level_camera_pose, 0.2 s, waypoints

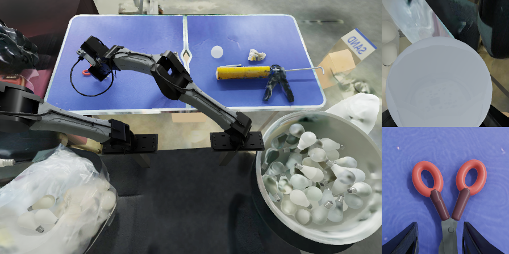R -408 702 588, -61 72 33, 47 0 88, 40. L -666 664 158, -15 99 -3, -19 0 98, 54. Camera 938, 2 91 41, 100 -2 0
R398676397439572533547500588040 L334666289485599497481500598054

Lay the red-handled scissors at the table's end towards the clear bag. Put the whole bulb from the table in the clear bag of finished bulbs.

R398675397439572533547500588041 L334666290485599497481500598049
